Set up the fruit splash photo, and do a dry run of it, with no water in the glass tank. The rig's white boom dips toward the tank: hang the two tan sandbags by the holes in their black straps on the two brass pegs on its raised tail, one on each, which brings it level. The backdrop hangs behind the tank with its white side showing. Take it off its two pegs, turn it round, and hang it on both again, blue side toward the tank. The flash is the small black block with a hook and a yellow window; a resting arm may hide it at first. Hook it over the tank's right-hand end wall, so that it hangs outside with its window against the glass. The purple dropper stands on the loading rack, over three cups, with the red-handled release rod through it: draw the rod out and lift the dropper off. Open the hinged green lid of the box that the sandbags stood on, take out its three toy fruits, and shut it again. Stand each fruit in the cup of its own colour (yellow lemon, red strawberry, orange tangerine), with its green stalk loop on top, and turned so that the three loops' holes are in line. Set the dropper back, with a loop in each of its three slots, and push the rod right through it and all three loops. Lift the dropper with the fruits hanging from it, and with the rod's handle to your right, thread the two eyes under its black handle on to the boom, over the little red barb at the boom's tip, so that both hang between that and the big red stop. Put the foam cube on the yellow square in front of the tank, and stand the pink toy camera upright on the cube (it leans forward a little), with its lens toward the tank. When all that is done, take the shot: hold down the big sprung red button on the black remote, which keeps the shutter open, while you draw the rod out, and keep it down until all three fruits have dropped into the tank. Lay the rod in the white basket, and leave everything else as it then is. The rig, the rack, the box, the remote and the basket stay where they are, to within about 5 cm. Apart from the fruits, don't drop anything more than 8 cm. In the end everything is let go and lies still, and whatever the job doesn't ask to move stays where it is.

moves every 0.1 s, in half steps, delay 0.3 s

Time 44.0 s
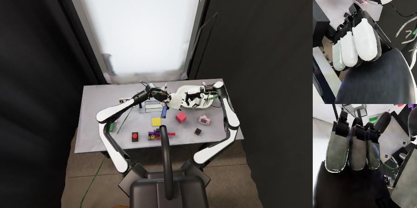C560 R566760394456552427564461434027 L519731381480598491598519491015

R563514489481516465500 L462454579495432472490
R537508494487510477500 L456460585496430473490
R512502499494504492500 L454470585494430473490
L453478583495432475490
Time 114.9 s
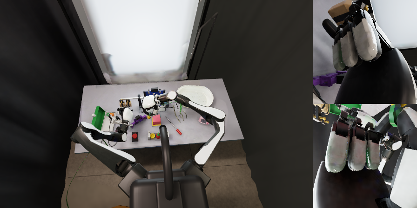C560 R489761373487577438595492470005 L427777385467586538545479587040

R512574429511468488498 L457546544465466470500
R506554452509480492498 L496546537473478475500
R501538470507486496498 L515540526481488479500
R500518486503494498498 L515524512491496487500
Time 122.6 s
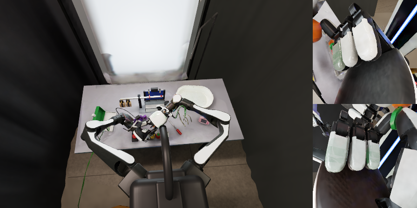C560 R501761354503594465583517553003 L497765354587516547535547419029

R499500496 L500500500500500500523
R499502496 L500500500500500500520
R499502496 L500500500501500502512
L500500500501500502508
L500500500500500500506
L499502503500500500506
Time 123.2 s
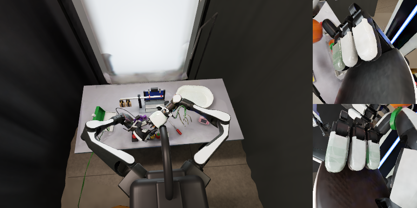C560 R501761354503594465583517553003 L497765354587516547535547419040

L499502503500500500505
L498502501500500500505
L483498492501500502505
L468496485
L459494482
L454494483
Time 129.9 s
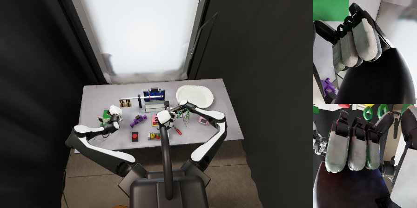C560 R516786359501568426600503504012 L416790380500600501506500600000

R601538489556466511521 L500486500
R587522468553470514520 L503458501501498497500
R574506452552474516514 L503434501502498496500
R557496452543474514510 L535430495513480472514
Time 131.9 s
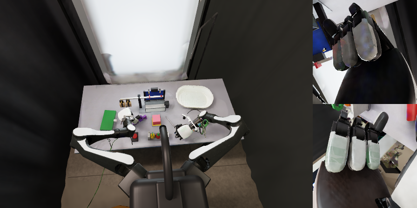C560 R545794359492599510582501557040 L458776377561564546440500580044

L504504502
L508506504
L516516509
L523522513
L529528514
L532528515
L526522509
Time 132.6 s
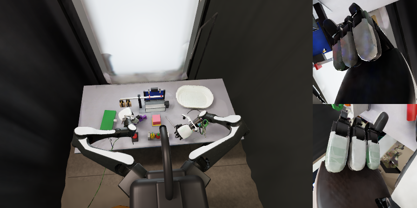C560 R545794359492599510582501557040 L459778378561564546440499580044

L519516506
L509508503500502500460
L504504502500500500460
L503500501500500500469
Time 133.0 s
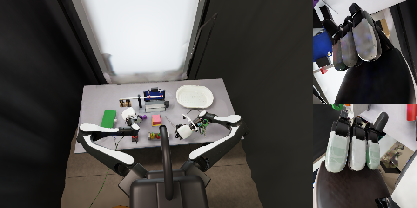C560 R545794359492599510582501557040 L463782380561564546440500580044

L503500501500500500486
L503500501500500500486
L502500499500500500486
L500492500
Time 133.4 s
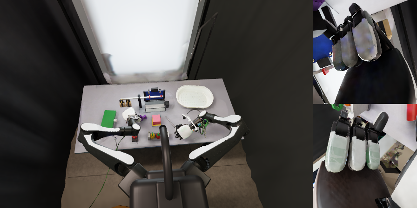C560 R545794359492599510582501557040 L464783381561564546440499580018

L500484500
L501458502
L504438502
L523414480514526488490
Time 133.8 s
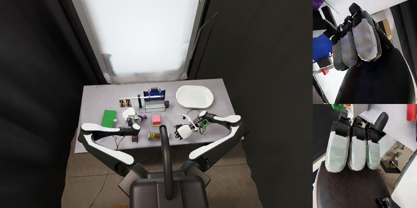C560 R545794359492599510582501557040 L464783381561565546440500580018

L538404457524552481490
L563420428518560488490
L576440419509558496490
L605458419499544498490
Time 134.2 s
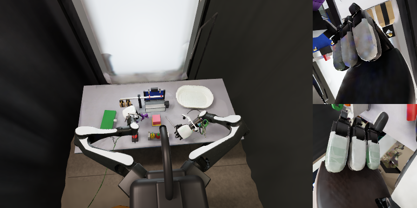C560 R545794359492599510582501557040 L469771378569560540451499587018

L625466425496532501490
L626480426494526502490
L622490424495526503490
L588504440493522507490
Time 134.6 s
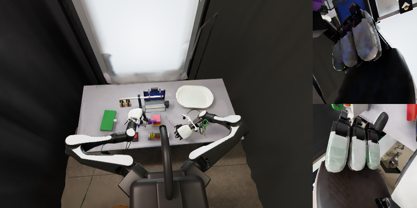C560 R545794359492599510582501557040 L483761364579558518482495598018

L560514457492518510490
L531508479496510505490
L516500492
L504498499
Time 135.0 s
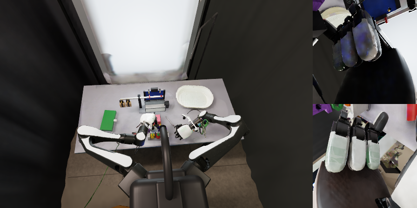C560 R545794359492599510582501557040 L501761353578563504496500600018

hold
hold
hold
hold
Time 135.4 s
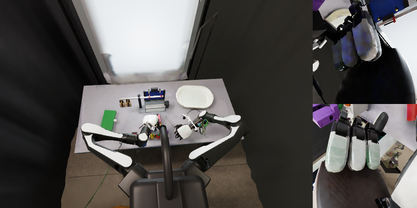C560 R545794359492599510582501557040 L504762350576565500499501600018

L503500501
L502502499
L502508499503498501490
L503514498
L502518496
L502518496
L501514497
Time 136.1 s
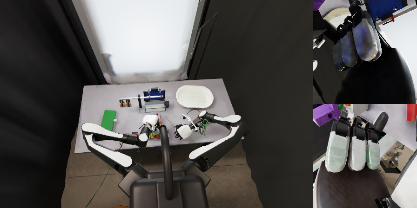C560 R545794359492599510582501557040 L504762351577564502498499600018

L500512500
L500512500
L500510500
L502508499
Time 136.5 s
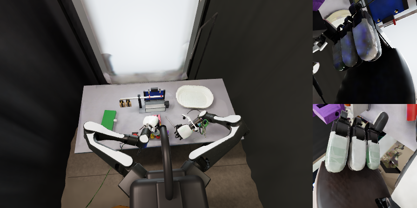C560 R545794359492599510582501557040 L504765350576564502498499600018

L500504500
hold
hold
hold
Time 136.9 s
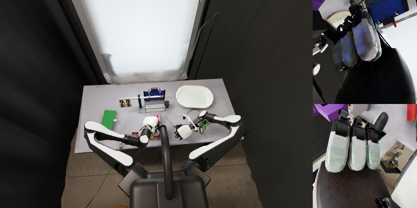C560 R545794359492599510582501557040 L504767350576565502498499600018

R500506500 L502502499
R500512500
R501524504 L500508500
R499536506 L500512500
R499542506 L499514498
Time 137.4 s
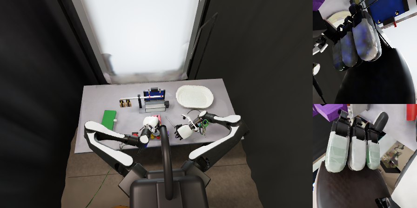C560 R545794359493599510582500557040 L504767350576564502498499600018

R498544504 L501514497
R498534504 L499512498
R498524501 L500510500
R498512501500498500460 L498506501
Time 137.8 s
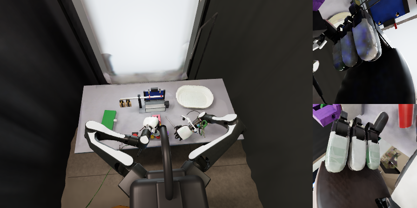C560 R545800359493599510582500557040 L504769350577564502498499600018

R498506501500498500460 L498506501
R497504499500500500473 L498504501
R498502501500500500486 L498504501
R498502501500500500486 L500504500
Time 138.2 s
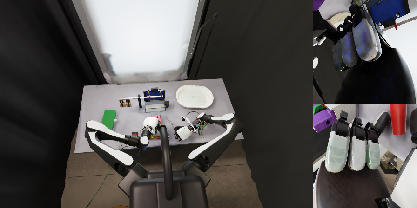C560 R545804360493599510582500557023 L504770350577564503498499600018

R498502501500500500486
R498494501 L500504500498500501518
R498488501 L498504501498500501518
R501472502 L498502501500500500515
R501456502 L499502498500500500509
R516438499512484499490 L501502497498500501507
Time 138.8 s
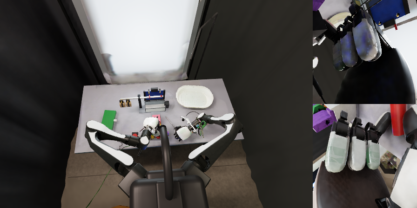C560 R545804359493599510582500558017 L504770350577564503498499600020

R533430495522466497490 L501502497498500501505
R564448488530452491490 L499502498500500500505
R583468487535444488490 L499500498500500500505
R597484482534440482490
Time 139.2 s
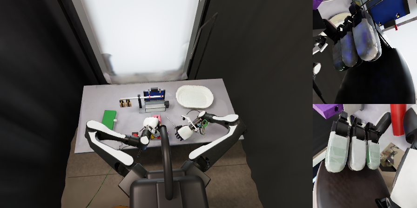C560 R547796358494599513577497564017 L504770350577564502498499600026

R599490481531440481490
R592494483529440483490
R587494482529440483490
R551496487527448486490
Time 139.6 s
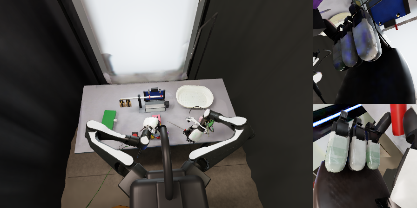C560 R562790356491594533544474586017 L504770350577564503498498600027

R516496492524458489490
R484498494514476495490
R467498498504492502490
R471498500
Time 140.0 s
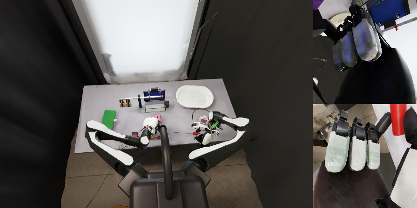C560 R576790352485588546504454589017 L504770350577564502498499600027

R481498501
R489500498
R494500499
hold
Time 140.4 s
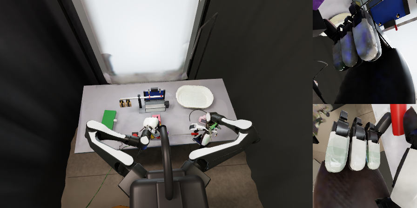C560 R572789352482586548498451587017 L504770350577564502498499600027

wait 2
R492500503
R488498503502502499490
R483498504
R482496502500502500490
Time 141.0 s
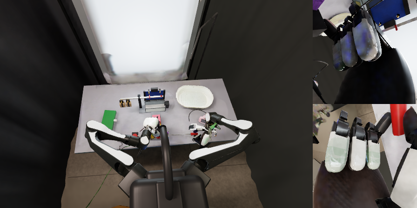C560 R571789352482586548498451587017 L504770350577564502498499600027

R488498501
R493498500
hold
hold
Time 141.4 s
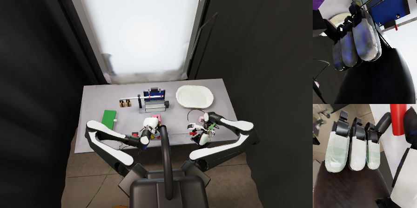C560 R569789353484586549499451587017 L504770350577564502498499600027

hold
R496500501
R492500503499498503490
R487500502
R484500501
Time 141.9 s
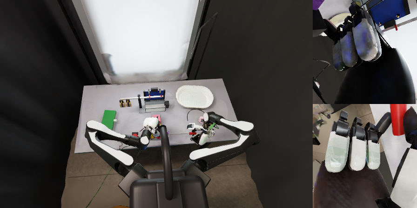C560 R569789353484586548499451587017 L504770350577564502498499600027

R483500500
R487500499
R487500499
R487500499
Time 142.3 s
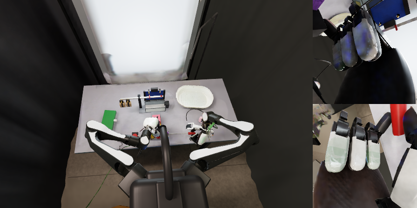C560 R566789353483586548499451587017 L504770350577564502498499600027

R490500500
R496500498
hold
hold
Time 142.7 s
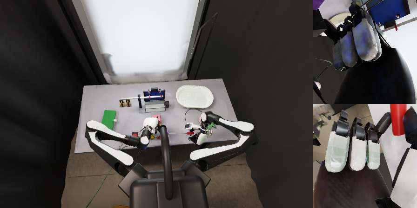C560 R564789353482586548499451587017 L504770350577564502498499600027

L500502500498500501471
L500502500497500499471
R494500499 L501500502497500499484
R492500498 L501500502500502500485
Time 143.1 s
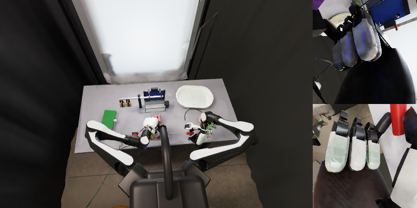C560 R564789353482586548499451587017 L504770350577564502498499600023

R482500498 L501500502500502500485
R474500498 L502500499500500500485
R460500498
R453500498
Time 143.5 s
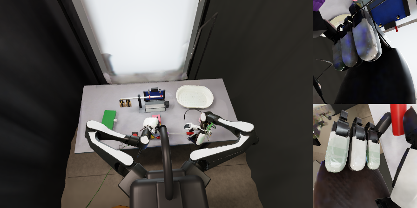C560 R563789353483586548499451587017 L504770350577564501498500600018

R444500497
R440500497
R437500497
R435500496
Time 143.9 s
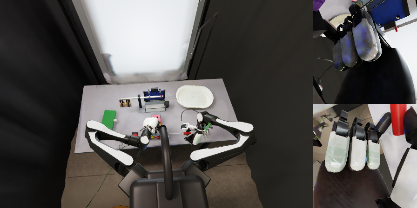C560 R557789353484586548499451587017 L504770350577564502498500600018

R435500496
R435498496
R437498497
R437498497
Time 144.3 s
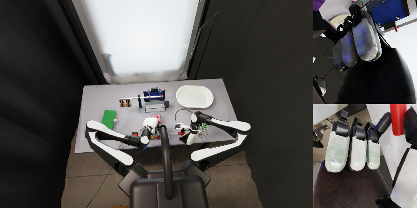C560 R547789352484586548499451587017 L504770350577564502497500600018

R444500497
R452500497
R463500499
R470498499
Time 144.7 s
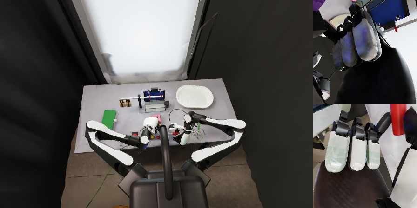C560 R536789352484586548499451587017 L504770350577564502497500600018

R478500500
R484500498
R490500500501500502528
R494500499501500502528
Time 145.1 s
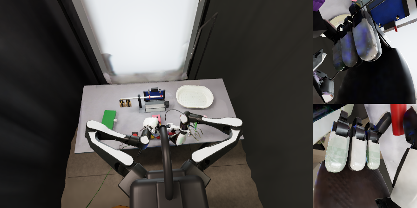C560 R530789352483586548499451587017 L504770350577564502497500600018

R496500501501500502520
R497500499498500501513
R500500500498500501509
R500500500500500500507
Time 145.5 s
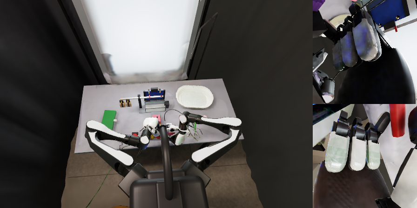C560 R529789352483586549500451587028 L504770350577564502497500600018

R500500500500500500506
R500500500500500500505
R501500502500500500505
hold
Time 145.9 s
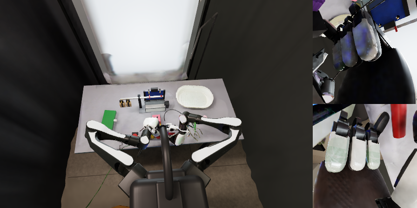C560 R528789352482586548499451587035 L504770350577564502497500600018

hold
R502494496
R503486493
R509468484
R515454475
R541456482
R562462492
R566472501
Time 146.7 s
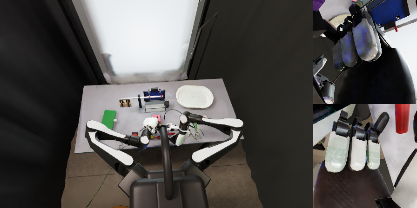C560 R529785350481586548499451587036 L504770350577564502497500600018

R568476504501506497500 L498496501
R570476503 L498490501
R550484502 L501490502
R534490504 L501478502
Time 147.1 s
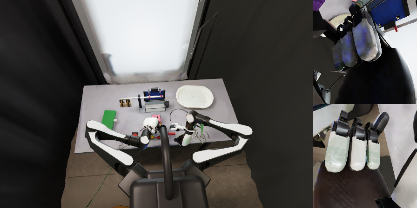C560 R539779348481586548498451587036 L504770350577564502497500600018

R524492503 L500468500
R517494503 L503456501
R509498503 L504456502
R502498503 L502458503
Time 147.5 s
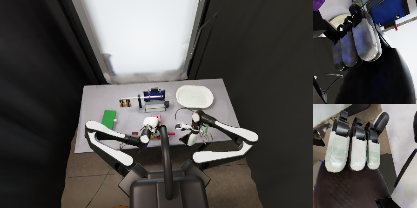C560 R547776347482586548499451587036 L504769350575566501498501600018

L501474504
L501478504
L499480503
L501476502
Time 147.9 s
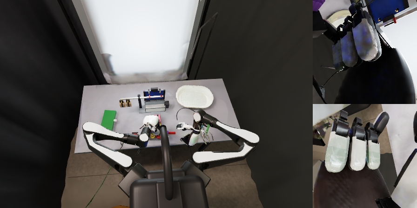C560 R548776347483586548499452587036 L504762350576565500498501600018

L501478502
L501482502
L502482503
L499482503
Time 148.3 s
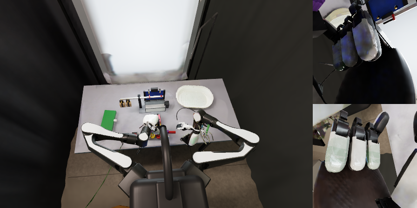C560 R548775347482586548499451587036 L504759350576565500498501600018

L502486503
L501492502
L501494502
L501496502
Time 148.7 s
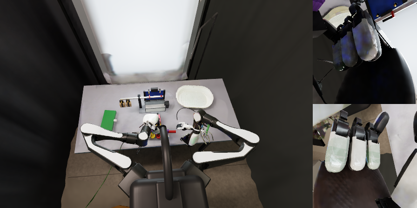C560 R548775348482586548499451587036 L504757350576565501498501600018

L501496502
L501496502
L501496502
L501496502
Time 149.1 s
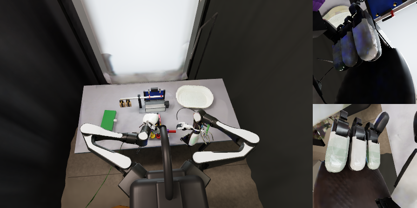C560 R548775348482586548499451587036 L504756350576565501498501600018

L501496502
L501496502
L501496502
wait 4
R507502503497506499500 L503494508501502497490
R512502507493514500500 L506488515504502495490
R526502516486532500500 L511486538506502491490
R537504523478546500500 L517484561509502489490
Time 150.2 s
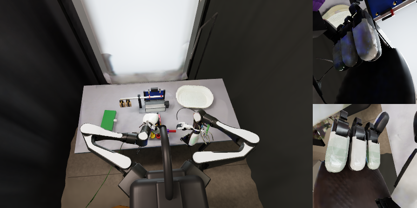C560 R548775348482586548500452587036 L504756350576565501498500600018

R552506530472558497500 L525488582509502489490
R559506537467566498500 L530492593506500491490
R561506540466568499506 L536496596504500495490
R564506541466570496506 L544496593
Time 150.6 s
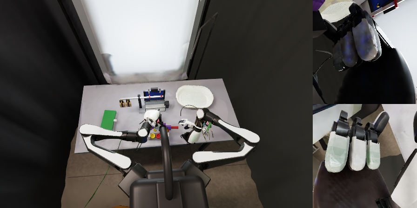C560 R552775351492591540521462590036 L507753358580559502501496600018

R563508542465570495507 L549494590500498500490
R561508540466570496507 L551494589498496501490
R561508540466568496508 L555492588497496502490
R563508539465568495508 L556492590497496502490
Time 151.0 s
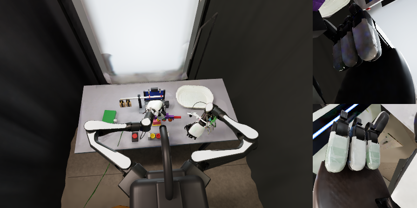C560 R564776357506598517562483576037 L513752376582558505499493600018

R561508540465568495509 L556492590497496502490
R560508539467568494508 L556492590496494505490
R562510538466568492509 L552496590495494503490
R562512538466568492508 L552498590494496502490
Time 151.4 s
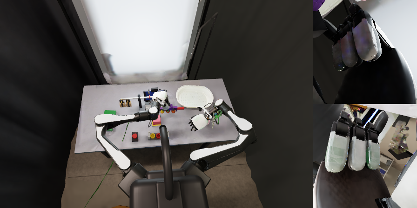C560 R574776365509599488591497540041 L521751394580560507495495600018

R559512537467568494509 L523504574495496503490
R560514534467568494508 L498506557495496503490
R560516532466568492508 L480504528
R559518530467566491507 L472500512
